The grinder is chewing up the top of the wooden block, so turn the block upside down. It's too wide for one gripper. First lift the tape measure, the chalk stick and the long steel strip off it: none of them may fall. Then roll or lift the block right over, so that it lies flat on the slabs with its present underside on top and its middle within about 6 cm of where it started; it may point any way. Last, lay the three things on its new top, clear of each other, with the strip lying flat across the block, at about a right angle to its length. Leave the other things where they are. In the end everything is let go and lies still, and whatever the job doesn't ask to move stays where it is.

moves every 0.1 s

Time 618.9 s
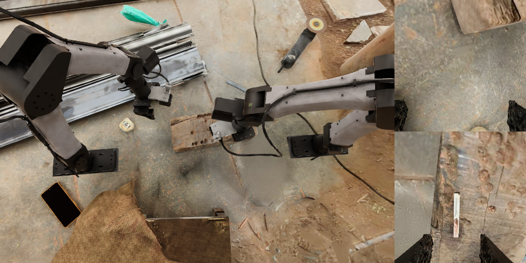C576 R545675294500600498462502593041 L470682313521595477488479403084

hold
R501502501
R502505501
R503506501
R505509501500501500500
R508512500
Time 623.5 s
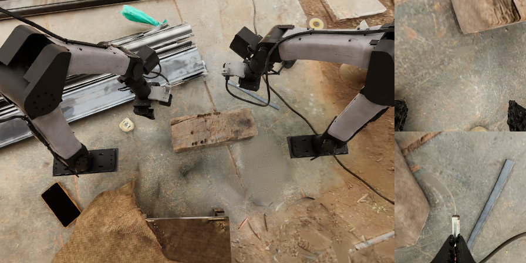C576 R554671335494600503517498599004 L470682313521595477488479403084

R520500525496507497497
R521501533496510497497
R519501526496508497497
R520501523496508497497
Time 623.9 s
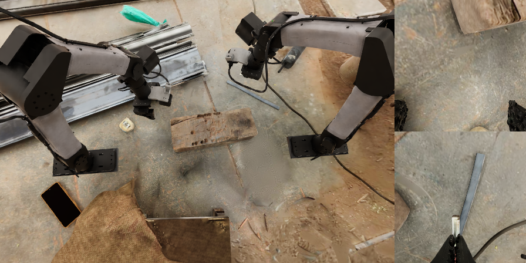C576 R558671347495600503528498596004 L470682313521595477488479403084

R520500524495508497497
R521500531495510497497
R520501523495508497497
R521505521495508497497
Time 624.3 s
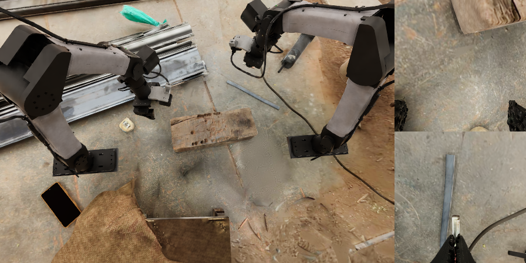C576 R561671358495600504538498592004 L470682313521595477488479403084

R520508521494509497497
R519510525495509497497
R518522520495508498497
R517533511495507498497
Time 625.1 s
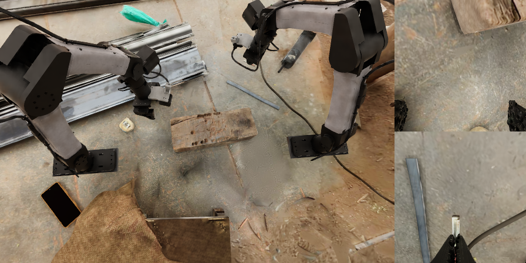C576 R565684368498600501547500588004 L470682313521595477488479403084

R506537496
R506535497
R506534497
R507527495
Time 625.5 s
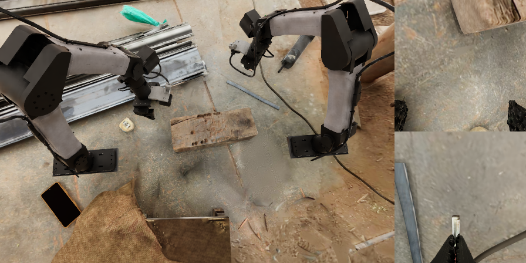C576 R565692368498600501547500588004 L470682313521595477488479403084

R507524495
R506521495
R507522494
R508522492497501499497
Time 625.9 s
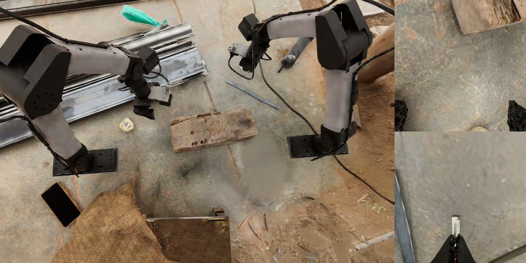C576 R565697369497600502547499588004 L470682313521595477488479403084

R509520492497501499497
R508518493497501499497
R508518492497501499497
R508518492497501499497
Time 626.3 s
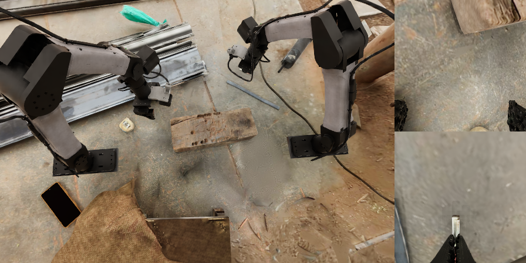C576 R565700369497600502547499588004 L470682313521595477488479403084

R508516492497501499497
R509513491496501499497
R509511491496501499497
R509510491496501499497
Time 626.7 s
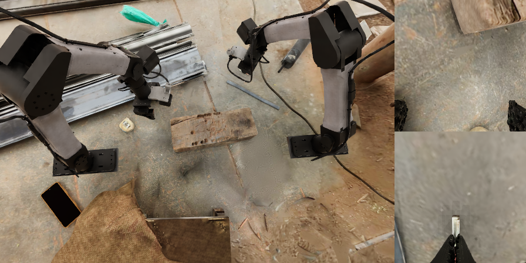C576 R565702369497600502547499588004 L470682313521595477488479403084

R508509491496501499497
R508508491497501499497
R508508491497501499497
R508508491497501499497
R509508491496501499497
R509508490496501499497
R509508490496501499497
R509508490496501499497
R509508490496501499497
R509508490496501499497
R509508490496501499497
R509508490496501499497
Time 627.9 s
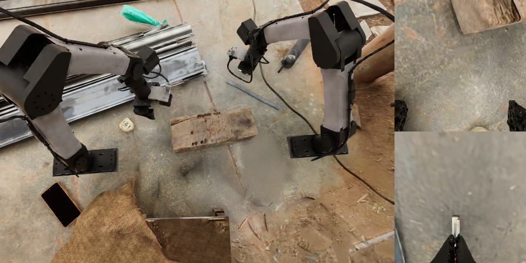C576 R565703368497600502547500588004 L470682313521595477488479403084

R507507492497500499497
R505505495
R502503497
R501502498
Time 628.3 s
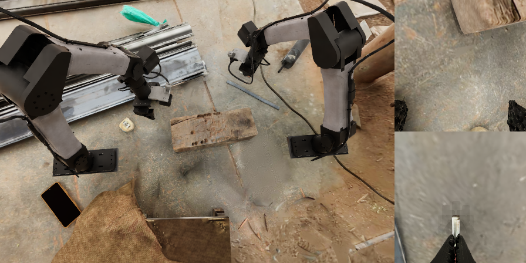C576 R567704367498600500548500588004 L470682313521595477488479403084

R501502499
R501502499
R501502499
R501502499
R501502499
R501502499
R501504498
R500507499
R500506499
R499507499
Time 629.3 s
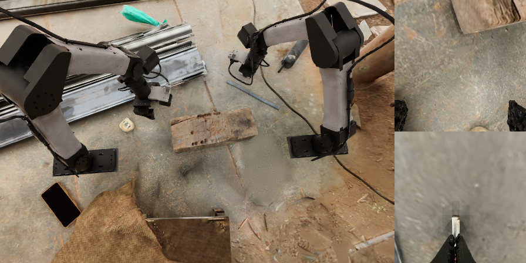C576 R567706366499600500548501588004 L470682313521595477488479403084

R499506500
R498505501
R499506500
R499507500
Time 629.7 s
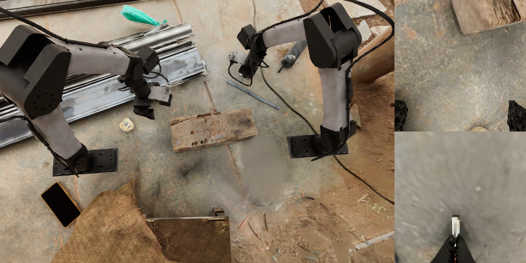C576 R567708366499600500548501588004 L470682313521595477488479403084

R500500500
hold
R500499499
R500498500
R500497500
R500496500
R500495500
R500494500
R500494500
R500493500
R500493500
R500488500500500500525 L500500500500500500460
R500483500500500500525 L500500500500500500460
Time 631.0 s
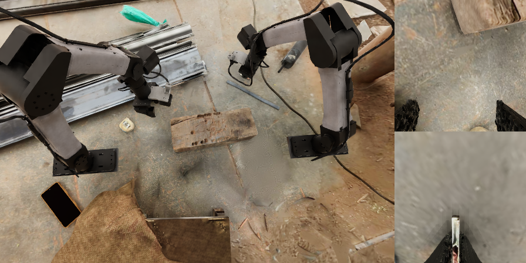C576 R567708367499600500548501588018 L470682313521595477488479403055

R500477499500500500518 L500500500500500500460
R499472499 L500500500500500500460
R501459493500498502500 L500500500500500500465
R501446488501496504500 L500500500500500500486
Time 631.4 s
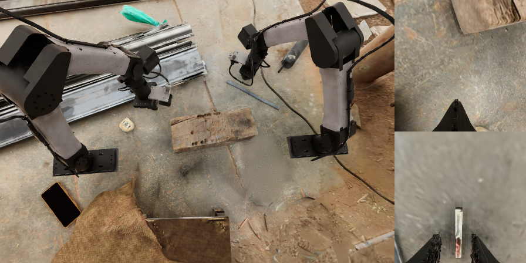C576 R568705365499600499548501588027 L470682313521595477488479403000

R501443486502495505500
R502454477502491508500
R504470465501488510500
R505481460500487510500
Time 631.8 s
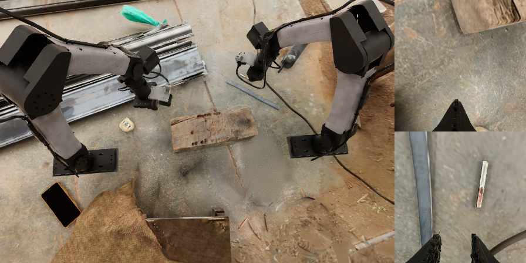C576 R573695355496600497542504591027 L470682313521595477488479403000

R500483465502486513500 L502501500500501500500
R494482472506485517500 L505502500500503499500
R491481475507485517500 L506502501500503499500
R491482475507485518500 L515504503500507497500
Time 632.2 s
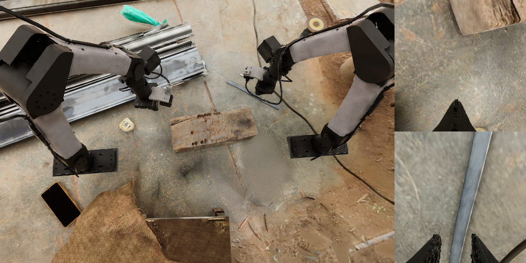C576 R578695341488599494531509595027 L471683313521595476486479403000

R490484475507484518500 L523506504500511496500
R491485474507485518500 L526507504499512495500
R492485472507484518500 L527507502498514494500
R492485472507484519500 L526507502498514494500
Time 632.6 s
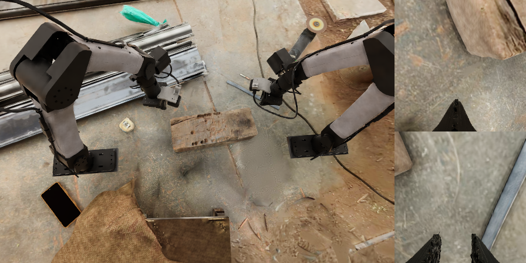C576 R580695328478597493518511598027 L479685315522594474474480405000

R491486474506484518500 L525506501498513495500
R489487474506485518500 L524507498497514495500
R487488477506486517500 L521506495497513495500
R486488479506487516500 L517506494496512496500
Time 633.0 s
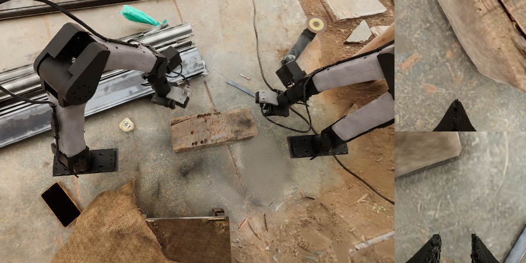C576 R583694317469595491506512599027 L487688316523593471462481410000

R485488485506489514500 L512505494496510497500
R482489489505490512500 L509504491497509497500
R480490492505492511500 L506504489497509497500
R479491493504493510500 L504504487497508498500
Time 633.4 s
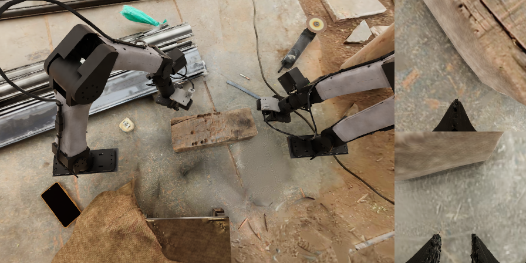C576 R582694312465593490499511599027 L489689315523592468455482413000

R481491494504495510500 L503505488497507498500
R481490496503496509500 L503504489497506498500
R482490497503497509500 L503503491497506498500
R482490497503497509500 L503504491497506498500
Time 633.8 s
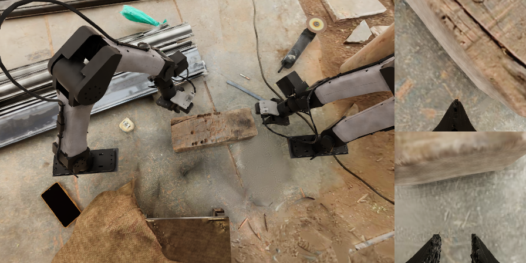C576 R580695309463592489494509599027 L490690312523591466449481416000

R483491495502497508500 L503504491498505498500
R484490498502498508500 L502503492498504499500
R485490501502499508500 L501502494498503499500
R487490502502500507500 L500502496
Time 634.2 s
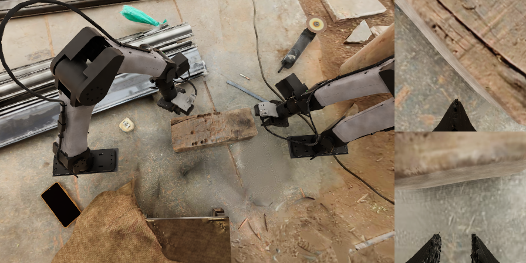C576 R579695308461592489492509599027 L491690311523591465447482418000

R488490502502499507500 L500502496
R488490502502499506500 L500502496
R488490502502499506500 L500502496
R488490502502499506500 L500502496
R488490502502499506500 L500502496
R488490502502499506500 L500501497
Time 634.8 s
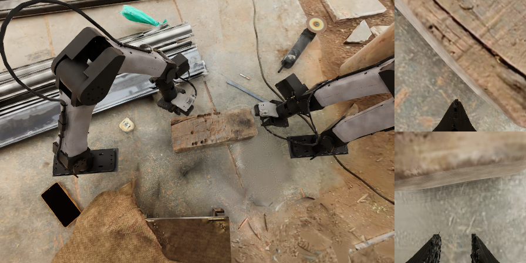C576 R579695308461592489493509599027 L491691311523591464446481418000

R488490502502499506500 L500500498
R488490502502499506500
R488490502502499506500
R488490502502498506500
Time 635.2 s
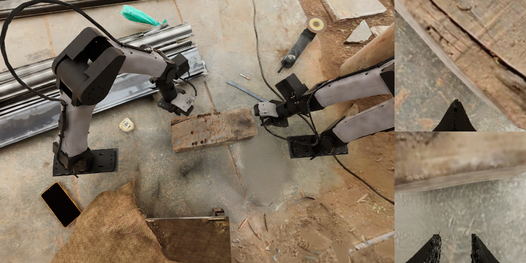C576 R578694308460591490492508599027 L491691310523590464445481418000

R490491502501499506500
R494495501500499504500
R496496501
R496497501
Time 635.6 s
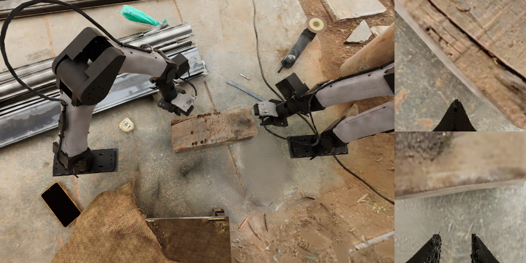C576 R576694308458590490492507599027 L491691310523590463445480419000

R496497501
R497497502
R497497502
R497497502
R497497501
R497497501
R497497501
R497497502
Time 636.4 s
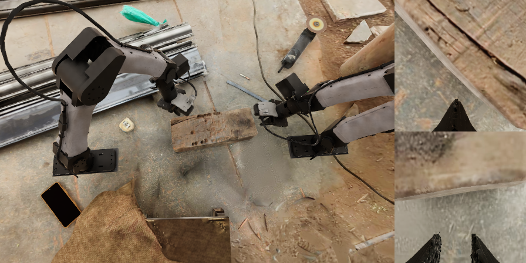C576 R576693308457590489491508599027 L491691310523590463445480419000

R493498501501500502472 L501500497
R490498500501500501472 L501500493
R488498499501500501490 L501500491
R487499500 L501500489
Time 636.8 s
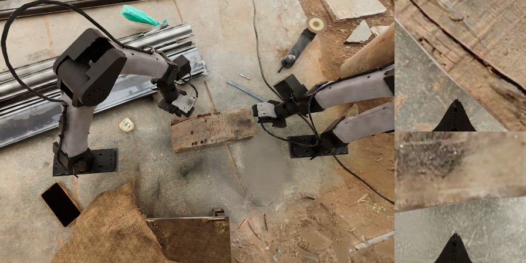C576 R574693307457589489490507599000 L492691309522590462444480420000

R486499502 L500500489
R486499504 L500500490
R486499505 L501498489
R486499508 L501496485499498500500
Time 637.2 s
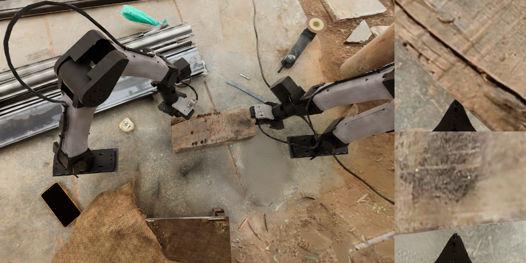C576 R571693305456589488489508599000 L491692307521590463444480419000

R487499509502502500500 L501494483
R488499510503502501500 L500492479496499500500
R489499510503501501500 L500492475494499500500
R489499509503501501500 L500492472493500500500
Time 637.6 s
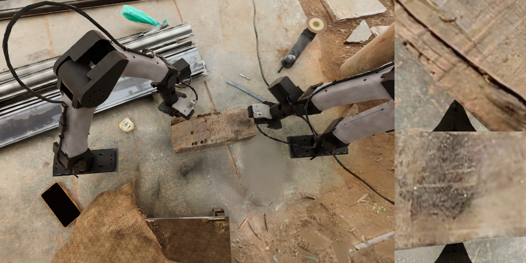C576 R569692305455588488490508599000 L492692307522591464445481418000

R488499508 L499491468492500500500
R486498509503501502500 L499491464490501501500
R485497509503500502500 L499490461489501501500
R482496510503500504500 L498490457488501501500
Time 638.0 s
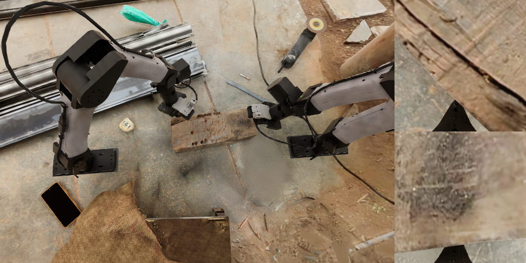C576 R569693305456589489491508599000 L492693307522591465446481418000

R480494510503499505500 L498490453486502501500
R479494510503499505500 L498489451485502501500
R477493511503498506500 L497489447484502501500
R475492512503498506500 L497489443484502501500
